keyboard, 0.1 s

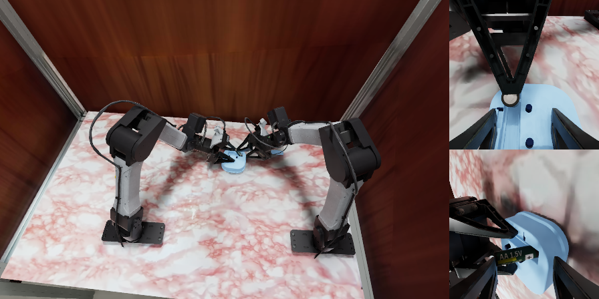R 75 790 498, -76 65 5, 64 76 -8, 54. L 28 799 494, 92 37 -14, -13 -4 -99, 51. Camera 849, 0 84 54, 100 0 0

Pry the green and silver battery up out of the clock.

R> x3
